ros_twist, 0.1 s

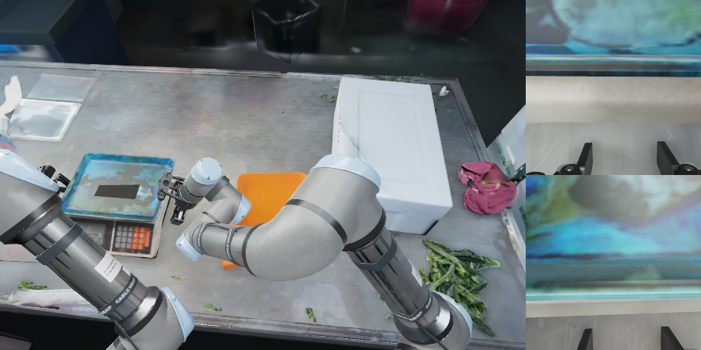R 494 302 11, 5 51 -86, 100 -8 1, 59. L 519 663 12, -5 -52 -86, -100 8 1, 58. Camera 2 -32 956, 56 4 -83, 3 -100 -3

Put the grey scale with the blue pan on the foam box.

right_twist: {linear: {x: 0.001, y: 0.006, z: 0.002}, angular: {x: 0.00, y: 0.00, z: 0.00}}
right_gripper: {position: 0.059}
left_twist: {linear: {x: -0.001, y: -0.010, z: 0.003}, angular: {x: 0.00, y: 0.00, z: 0.00}}
left_gripper: {position: 0.059}
